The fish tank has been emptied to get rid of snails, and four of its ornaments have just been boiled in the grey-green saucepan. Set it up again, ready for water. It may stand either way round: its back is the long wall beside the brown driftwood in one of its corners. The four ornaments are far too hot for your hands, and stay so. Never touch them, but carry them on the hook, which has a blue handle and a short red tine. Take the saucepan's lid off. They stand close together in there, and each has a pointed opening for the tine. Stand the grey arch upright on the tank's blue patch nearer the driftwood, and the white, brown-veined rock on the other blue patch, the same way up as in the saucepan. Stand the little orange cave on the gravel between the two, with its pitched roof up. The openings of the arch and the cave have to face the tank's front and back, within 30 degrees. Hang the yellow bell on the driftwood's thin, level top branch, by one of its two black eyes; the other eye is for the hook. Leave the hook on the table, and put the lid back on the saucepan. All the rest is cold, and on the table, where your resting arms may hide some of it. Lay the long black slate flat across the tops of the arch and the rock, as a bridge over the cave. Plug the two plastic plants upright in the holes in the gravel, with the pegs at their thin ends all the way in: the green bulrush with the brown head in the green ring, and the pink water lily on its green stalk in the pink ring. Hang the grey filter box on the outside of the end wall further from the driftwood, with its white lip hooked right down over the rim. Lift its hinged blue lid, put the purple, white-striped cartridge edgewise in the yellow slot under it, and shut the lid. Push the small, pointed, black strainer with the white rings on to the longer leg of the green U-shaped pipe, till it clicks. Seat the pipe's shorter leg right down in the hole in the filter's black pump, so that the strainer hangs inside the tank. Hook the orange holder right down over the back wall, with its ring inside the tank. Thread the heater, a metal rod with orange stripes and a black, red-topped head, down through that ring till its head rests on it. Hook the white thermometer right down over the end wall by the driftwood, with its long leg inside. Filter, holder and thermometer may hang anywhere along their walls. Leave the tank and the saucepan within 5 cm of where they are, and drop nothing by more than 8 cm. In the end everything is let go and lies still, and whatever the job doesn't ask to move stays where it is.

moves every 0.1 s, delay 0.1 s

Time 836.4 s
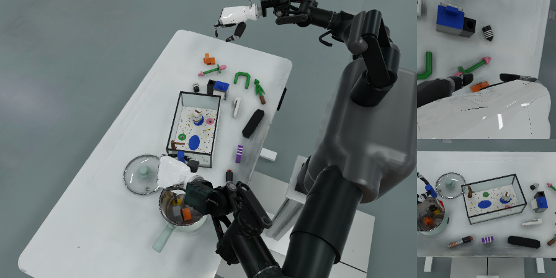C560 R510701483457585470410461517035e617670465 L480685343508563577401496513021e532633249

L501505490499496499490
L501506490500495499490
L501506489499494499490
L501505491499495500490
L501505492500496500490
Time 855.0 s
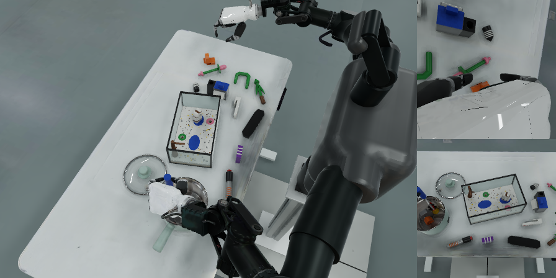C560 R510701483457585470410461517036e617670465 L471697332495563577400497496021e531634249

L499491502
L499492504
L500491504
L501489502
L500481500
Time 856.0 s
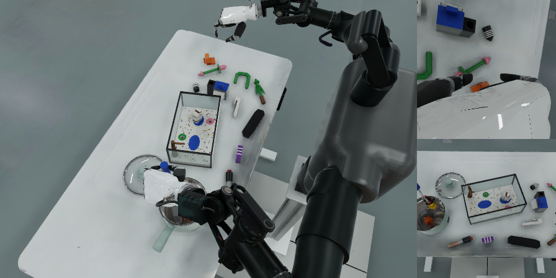C560 R510701483457585470410461517036e617670465 L471677333496563577400498496021e536630248

L502472520500505501490
L504482531500508501490
L505490530500508500490
L506492530501508500490
L507493533501508500490
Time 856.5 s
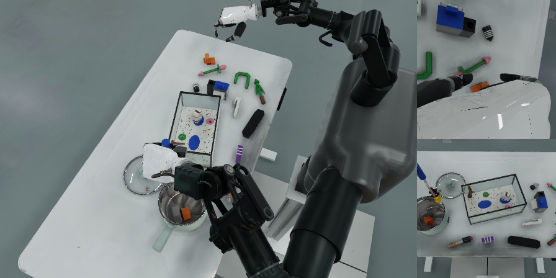C560 R510701483457585470410461517036e617670465 L473666344502563577400497506021e530631251

L507494530500507500490
L508495531500507500490
L509496534500507501490e480493519
L509497530500506501490e484490518
L509497530500506501490
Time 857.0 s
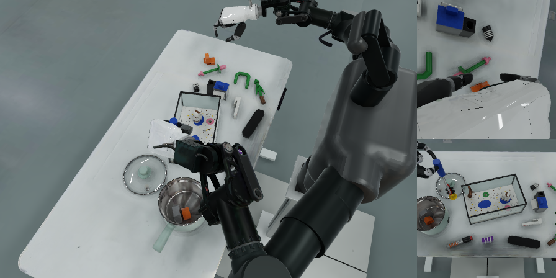C560 R510701483457585470410461517036e617670465 L477664359512563576402497517021e521631259

L510500534500506500490
L510503530500505500490
L510511526500504500490e488492519
L511519524500504500490e489491520
L508523515500503500490
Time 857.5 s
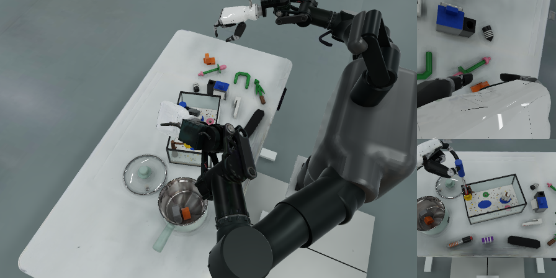C560 R510701483457585470410461517036e617670465 L482667373518563576403497525021e514629269

L503523505
L501524500
L501519500e498496505
L502516500e499493505
L501510500
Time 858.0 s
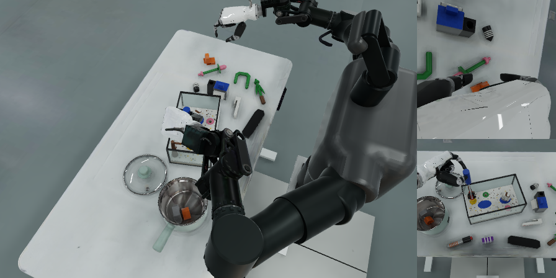C560 R510701483457585470410461517036e617670465 L483677376519563576404497527021e511629273

L501509500
L501510500
L501509500
L501509500e499495504
L500509499e499494505
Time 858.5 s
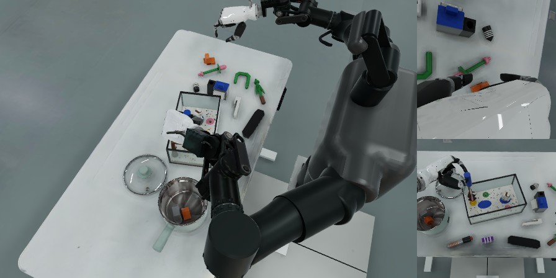C560 R510701483457585470410461517036e617670465 L484681376519563575404497527021e511629274

L500504500
hold
hold
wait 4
L495501500
L490501501500501501490
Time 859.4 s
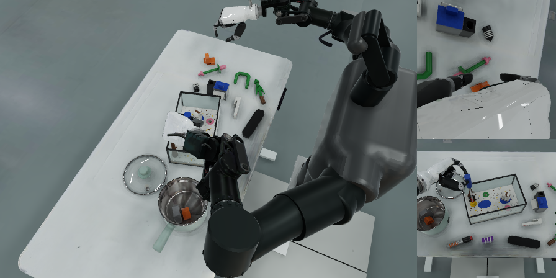C560 R510701483457585470410461517036e617670465 L483683376519563575404497527021e511628275

L488501500
L488501500
L488501501
L488501501
L493500501
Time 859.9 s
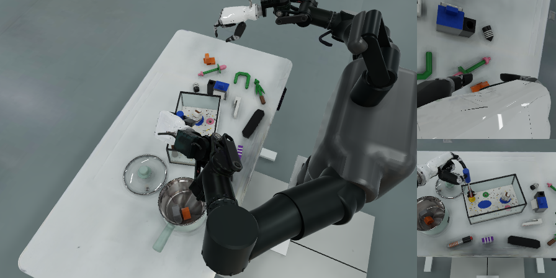C560 R510701483457585470410461517036e617670465 L478683376519563575404496528021e510628276

L494501501
L494502501
L494502500
L497504500e499498504
L499506500e499498504
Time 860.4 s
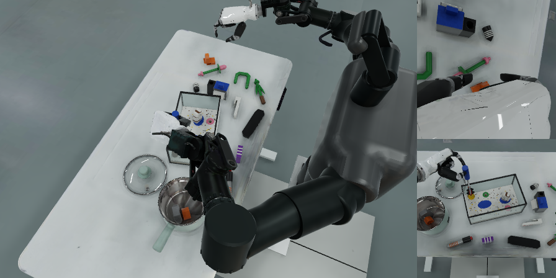C560 R510701483457585470410461517036e617670465 L475684377519563575404496528021e509629277

L499507500
L499505500
L500503499
L499501499
hold
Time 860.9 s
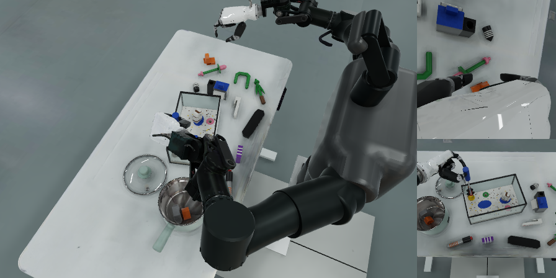C560 R510701483457585470410461517036e617670465 L474686377519563575404496528021e509628278

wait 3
L503501499
L507501499
L509501499
L508500499
L505500499
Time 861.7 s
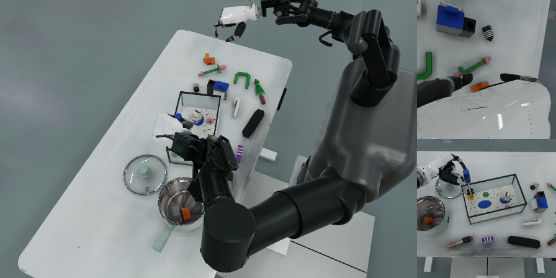C560 R510701483457585470410461517036e617670465 L477686377519563575404496528021e509628277

L505500500
L507499500
L506500500
L503500499
hold
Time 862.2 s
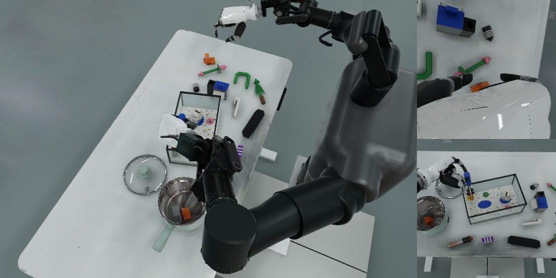C560 R510701483457585470410461517036e617670465 L479686376519563575404496528021e510628277

hold
hold
hold
hold
hold
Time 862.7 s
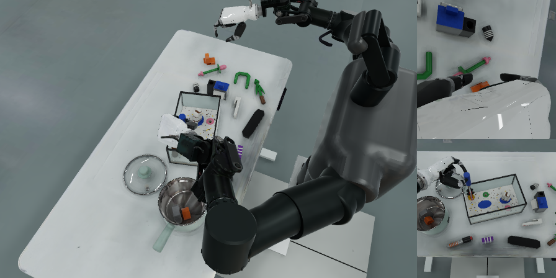C560 R510701483457585470410461517036e617670465 L480686376519563575404496528021e510628276

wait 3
L504500500
L509500500
L508494500
L505487500
L502476500
L501468501
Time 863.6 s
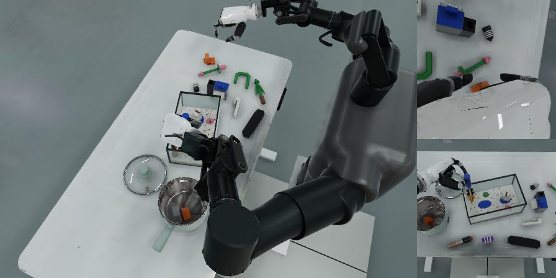C560 R510701483457585470410461517036e617670465 L482683376519563575404497528021e511626275

L500474489
L502484477
L503494468
L504499465499499500490
L503501465e525499473
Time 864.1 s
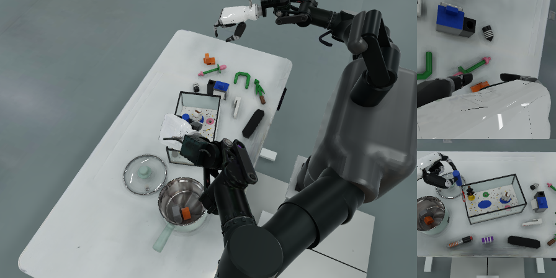C560 R510701483457585470410461517036e617670465 L484675366520564575404496528021e518624265

L503502465
L504502465500499501490
L505504465
L505506466500498500490
L505508465
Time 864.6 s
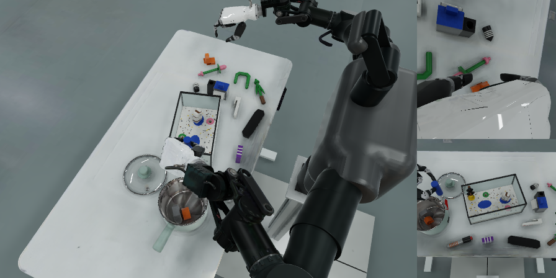C560 R510701483457585470410461517036e617670465 L486677349518565574404496528021e532626252

L506509466
L506511466501498499490
L506512468
L506512472
L504509479500498500490
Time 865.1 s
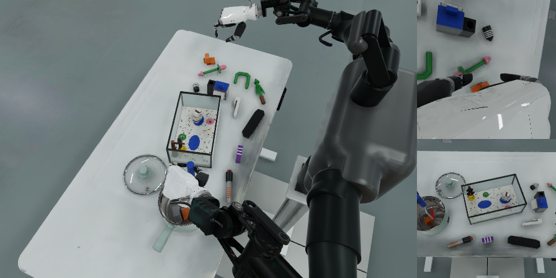C560 R510701483457585470410461517036e617670465 L488682333518564575404496526021e546630243

L503509485501498499490
L504509489
L503509489
L502507491500499500490
L502506493
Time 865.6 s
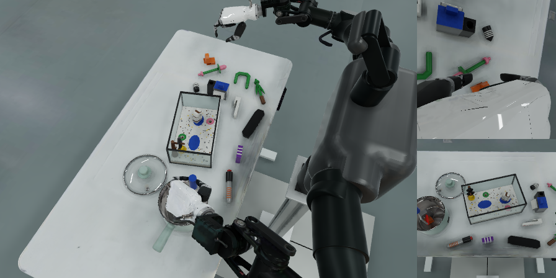C560 R510701483457585470410461517036e617670465 L490686326517564575403496525021e553631242

L502505494
L502505494501499499490
L501505493
L501505494
L500503497
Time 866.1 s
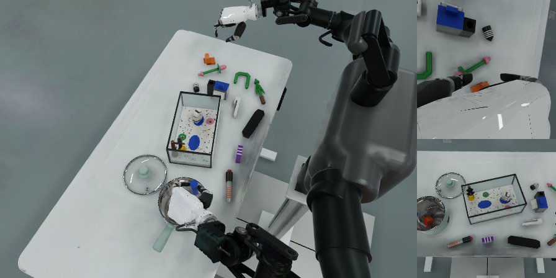C560 R510701483457585470410461517036e617670465 L491688323516563576403496524021e555631241

hold
hold
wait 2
L500507500500496500490
L500515500500493500490
L503522501500492499490
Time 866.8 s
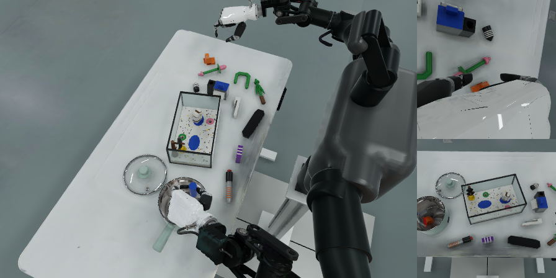C560 R510701483457585470410461517036e617670465 L490690322512563577402495519021e554631242

L502524501500491499490
L503525502500492499490
L504526502499493499490
L504524503499495498490
L504522503500497498490
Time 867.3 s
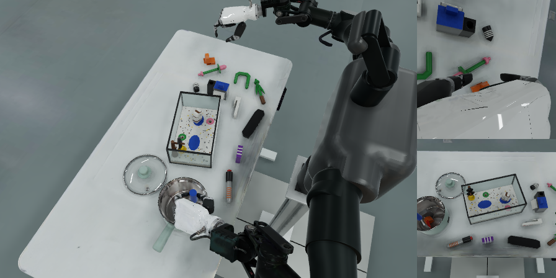C560 R510701483457585470410461517036e617670465 L490702322499563578400495503021e544629245

L501517502500497499490
L500515500
L495508500
L490504498
L488500499
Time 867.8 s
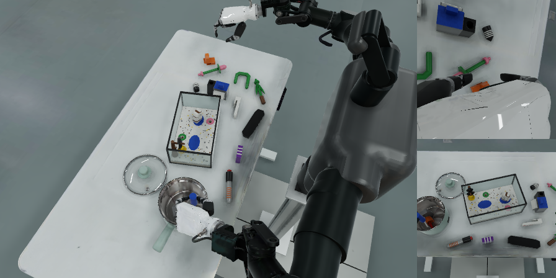C560 R510701483457585470410461517036e617670465 L489709322497563578400497499021e534629249

L489498499
L491498500
L495498500
L495499500
L493499500
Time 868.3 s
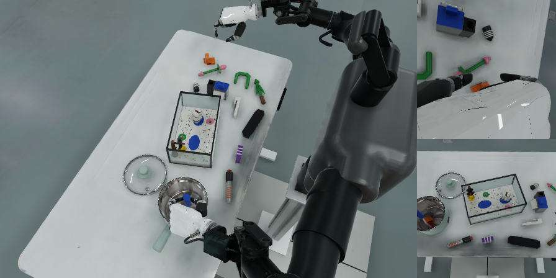C560 R510701483457585470410461517036e617670465 L484709321497563577400497499021e533629249

L492498500
L494498501
L496498501
L499499501
hold
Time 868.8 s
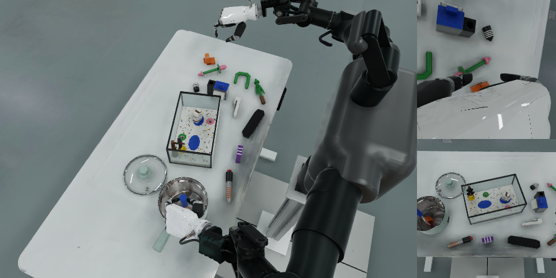C560 R510701483457585470410461517036e617670465 L482709321497563577400497499021e533629250

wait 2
L500495500
L500492500
L501490501
L503490501501500501490
L504489501
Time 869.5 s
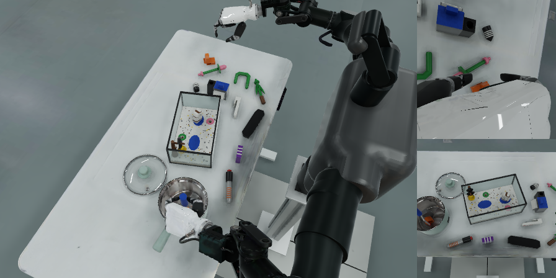C560 R510701483457585470410461517036e617670465 L482706321498563578400497500021e536629248

L504489501
L502481501
L501474501
L498462500
L498456500
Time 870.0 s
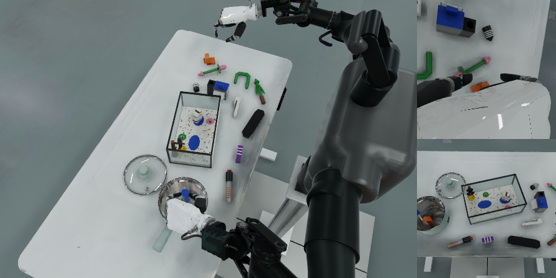C560 R510701483457585470410461517036e617670465 L484697321499563577400498500021e545629244

L498454500501500502490
L499457501501502502490
L500471516501506501490
L500484529501510501490
L502493530500511501490
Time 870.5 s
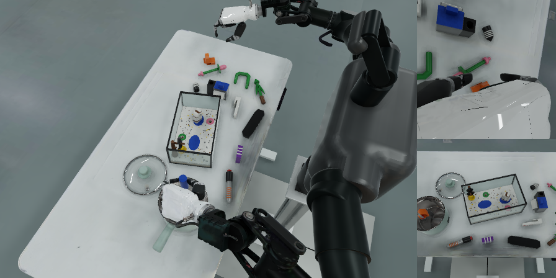C560 R510701483457585470410461517036e617670465 L484679325502562578400497506021e554633241

L502495531499509501490
L502495535500509500490
L502495532500508500490
L501496532500507500490
L501496535500508501490
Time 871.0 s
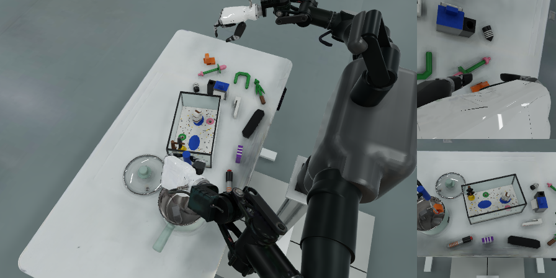C560 R510701483457585470410461517036e617670465 L485677341514562577402497520021e539628247

L502497532499508501490
L502497532499507500490
L501498535500506500490
L501498533500506501490
L502500533500505500490
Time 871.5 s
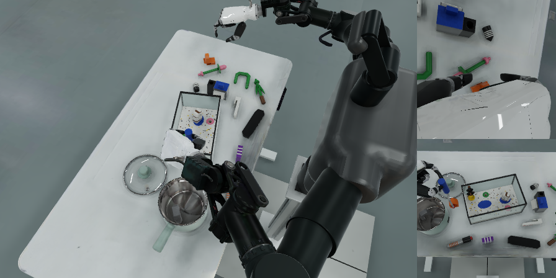C560 R510701483457585470410461517036e617670465 L486675358522562575405496532021e526624257

L501500535500505500490
L502501532499505500490e478502524
L502502532499504500490e479503525
L501505534500503499490
L502504532
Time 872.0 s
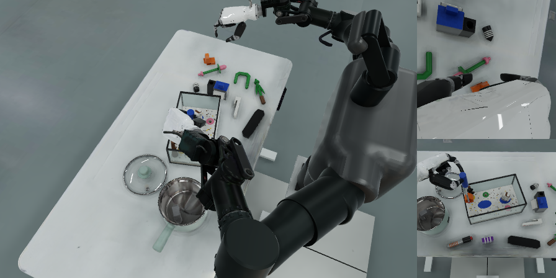C560 R510701483457585470410461517036e617670465 L487675374528562573408496538021e515623270

L502504532500502500490
L501505535
L501505532
L501507532
L500509534
